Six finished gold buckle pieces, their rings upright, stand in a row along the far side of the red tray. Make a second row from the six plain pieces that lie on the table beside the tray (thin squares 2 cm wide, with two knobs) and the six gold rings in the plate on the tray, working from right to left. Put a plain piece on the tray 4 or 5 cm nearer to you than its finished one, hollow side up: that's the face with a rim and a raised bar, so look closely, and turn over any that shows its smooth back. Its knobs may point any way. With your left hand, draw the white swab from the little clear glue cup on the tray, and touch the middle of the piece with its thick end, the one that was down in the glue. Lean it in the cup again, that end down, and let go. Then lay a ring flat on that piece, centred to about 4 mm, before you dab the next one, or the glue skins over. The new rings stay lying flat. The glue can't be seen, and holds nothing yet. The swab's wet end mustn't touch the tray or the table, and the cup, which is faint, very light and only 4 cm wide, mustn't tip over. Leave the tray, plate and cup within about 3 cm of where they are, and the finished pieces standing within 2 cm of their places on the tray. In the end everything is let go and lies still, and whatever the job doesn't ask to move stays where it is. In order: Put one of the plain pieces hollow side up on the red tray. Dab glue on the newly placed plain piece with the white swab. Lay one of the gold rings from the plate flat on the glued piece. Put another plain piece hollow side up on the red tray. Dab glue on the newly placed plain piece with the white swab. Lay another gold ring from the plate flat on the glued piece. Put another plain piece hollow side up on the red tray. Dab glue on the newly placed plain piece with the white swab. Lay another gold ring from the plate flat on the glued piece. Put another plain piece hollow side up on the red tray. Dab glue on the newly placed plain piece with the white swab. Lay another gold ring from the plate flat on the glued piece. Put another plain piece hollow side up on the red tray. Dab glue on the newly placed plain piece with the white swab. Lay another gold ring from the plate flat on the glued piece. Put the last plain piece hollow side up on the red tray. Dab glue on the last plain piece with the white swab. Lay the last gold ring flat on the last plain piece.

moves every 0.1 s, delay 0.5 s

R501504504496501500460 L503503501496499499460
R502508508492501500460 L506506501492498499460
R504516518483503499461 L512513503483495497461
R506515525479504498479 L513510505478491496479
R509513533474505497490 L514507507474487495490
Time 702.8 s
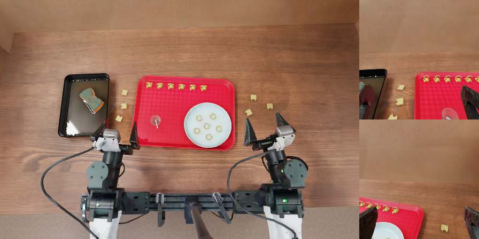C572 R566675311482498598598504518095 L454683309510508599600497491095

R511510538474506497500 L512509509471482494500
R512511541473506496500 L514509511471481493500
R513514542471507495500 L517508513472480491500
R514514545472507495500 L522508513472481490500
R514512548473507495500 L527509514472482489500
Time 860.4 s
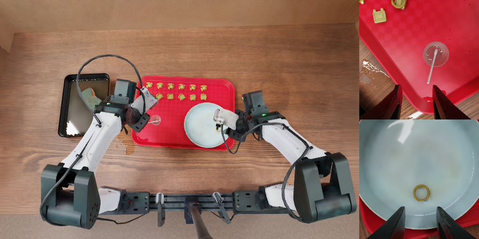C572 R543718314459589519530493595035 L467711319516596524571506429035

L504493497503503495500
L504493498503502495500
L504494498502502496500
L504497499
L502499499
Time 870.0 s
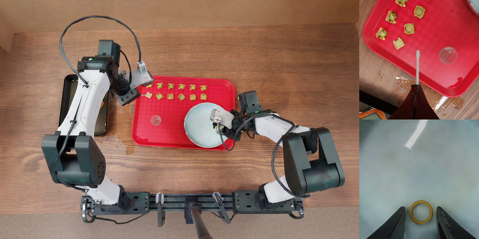C572 R540728316452587513529501596035 L467693331523597513551499414002

L500498490502497500499
L501493493502498500499
L502493494
L502493494
L502493493
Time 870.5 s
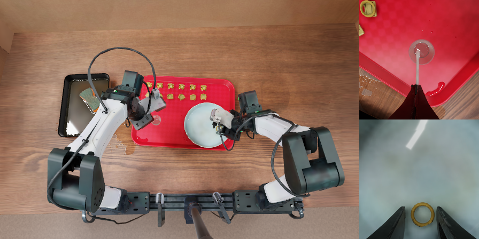C572 R539727316450586513530503595035 L471710319514598512556502417002

L502495494
L501498495
L500500496
L500501498
hold
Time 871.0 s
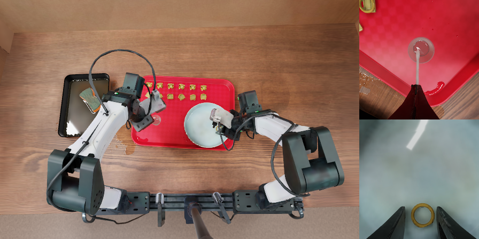C572 R539727316450586512530504595035 L470709319513598514557504418002

hold
L501508500498500500499
L501516501496500500499
L501524502494500501499
L502530503493500501499
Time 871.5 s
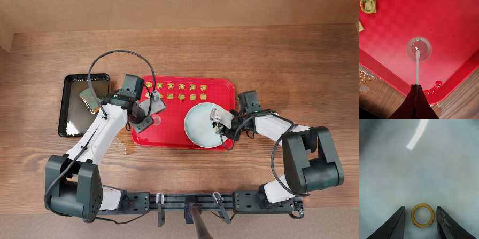C572 R539727316450586512530504595035 L471708318513598514558504418002

L501529502493500501499
L501525502494500501499
L501517502495500500499
L501512501497500500499
L501507502
L501506502
L501506502
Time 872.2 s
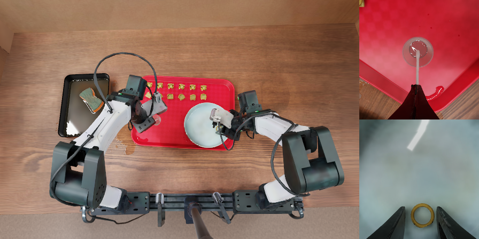C572 R539727316450586512530504595035 L471716319512599508558500418002

L501506502
L501506502
L501504501
L501501501
hold
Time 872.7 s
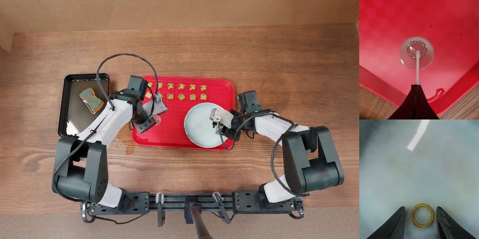C572 R539727316450586512530504595035 L471717319512599507558499418002

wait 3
R500500500500500500478 L500500501500500500534
R500500500500500500478 L501500501500500500534
R499500499500500501489 L500499501500500500520
R499500499500500501490 L500498502
R499500499500500501490 L500497502
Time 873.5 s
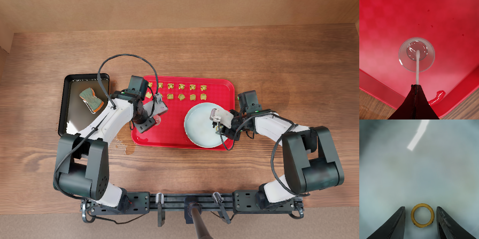C572 R539727316450586512530504595035 L471719319511599506558498418002

L500497502
R498492502503500502490 L501488505504500499500
R496483505505500504490 L501479507508500498500
R495465503508500505490 L499460504509498497500
R494447502510500506490 L496442501509496497500
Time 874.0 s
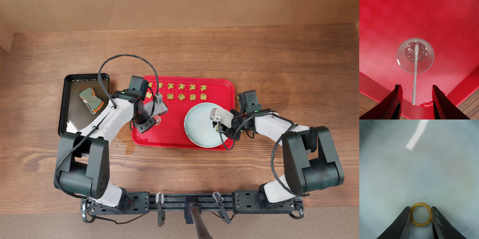C572 R539728316451586513530503595024 L471720318512599505558497418034

R476440512506500506490 L491426500507490496500
R458442523500500505490 L486418502506485495500
R439458536500500503490 L477428501507475494500
R432477539499502501490 L471440499508469494500
R431493537497504498490 L465464493507462495500
R431496538497505497490 L462480491507458496500
R431494539499505497490 L461504488506456497500
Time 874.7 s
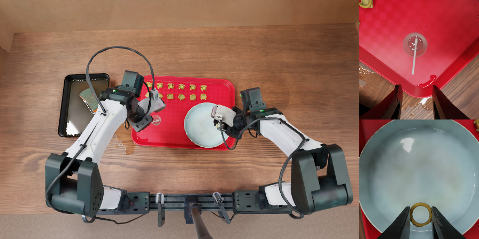C572 R535713318449585515529500596024 L469699317514599509563498422034

R431493540500505497490 L459526484504456498500
R431495539500504497490 L463549483501462499500
R430497540500504497490 L467562484500467500500
R436510536502504497490 L476554484498476501500
R443523532504503498490 L481541484497482501500
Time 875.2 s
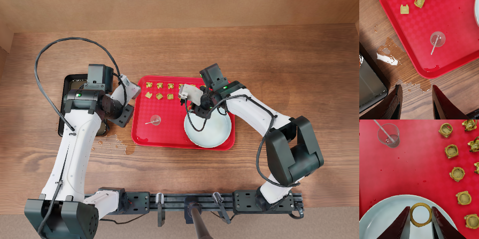C572 R505709334452587512527502596024 L456684316512595528591500459034

R462526521504503498490 L487521490499488502500
R476523513503503498490 L491510492499493502500
R487508508503502499490 L493505493499496502500
R489496507503501501490 L494504494499497502500
R491491505503501502490 L494504494499497502500
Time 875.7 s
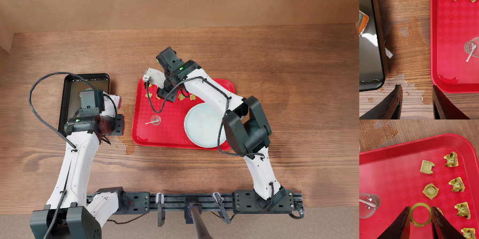C572 R478713349457589513528499596024 L446703313503594533600498496034

R492492503502501502490 L494504494500498503500
R493495501 L495502495
R493495501 L496500497
R494496500 L498500499
R496498500
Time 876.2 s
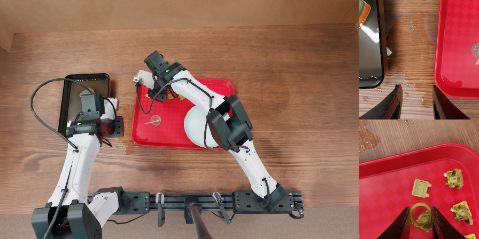C572 R473721352460591515530497595024 L445706312502594533600497501034

R498499501
hold
hold
hold
hold
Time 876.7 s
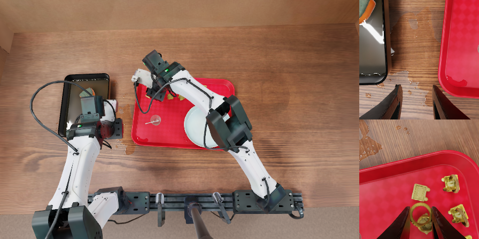C572 R472720352460590516530497595024 L443706311500594533600500502034

R497507501500500502490
R494513502500500503490
R493520501498499503490
R495526497496499502490
R495524496495499502490
R495517497496499503490
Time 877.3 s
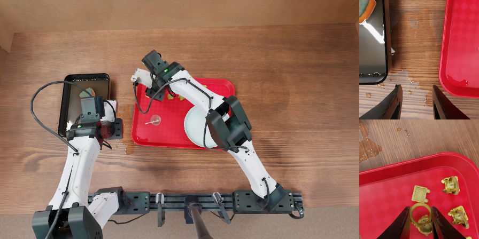C572 R471719353459589517531496595024 L443706311499594533600500502034

R496508497497499503490
R497503498498499502490
R499502497
R499501497
R499501497
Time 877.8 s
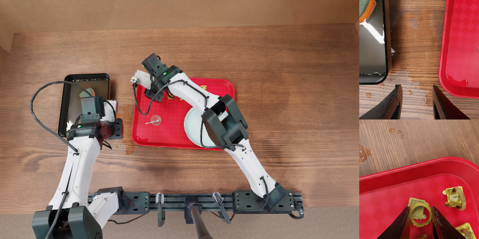C572 R469727354456588517531497595024 L443706311499594533600500502034

R499502497
R500501498
R500501498
hold
hold
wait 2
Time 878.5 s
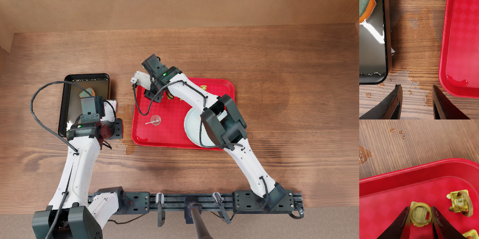C572 R468728354455588515530499595024 L443706311499594533600500502034

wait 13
R501501500500500500514
R501501500500500500512
R501501500500500500508
hold
hold
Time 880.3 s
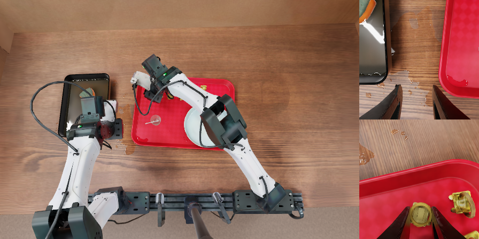C572 R468728353454588515530500595024 L443706311499594533600500502034

hold
R499491502502500502500
R497483503503500503500
R500464501503500503500
R503446500504500504500
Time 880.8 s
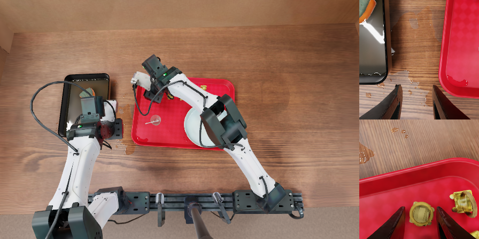C572 R468728353455588514530500595034 L443706311499594533600500502034

R518434495503500503500
R529424492503500503500
R530431494503500503500
R526444500504500503500
R515464501504499502500
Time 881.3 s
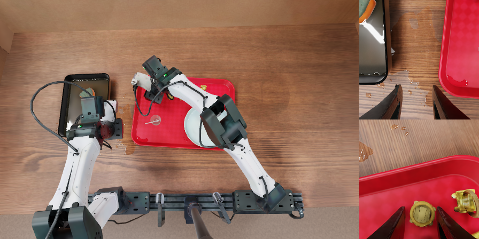C572 R469728352456589513530501595034 L443706311499594533600500502034

R508477499503498502500
R503481500503498502500
R502478501503498502500
R501476502504498503500
R501475503504498503500
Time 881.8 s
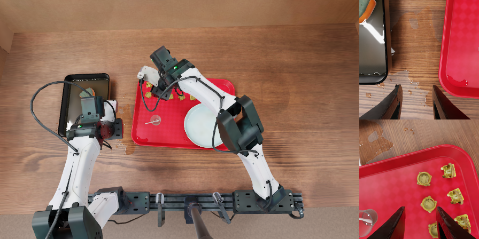C572 R478711349456589513532502595034 L443706311499594533600500502034

R500476504505498503500
R500481504504499503500
R500489503
R500497502
hold
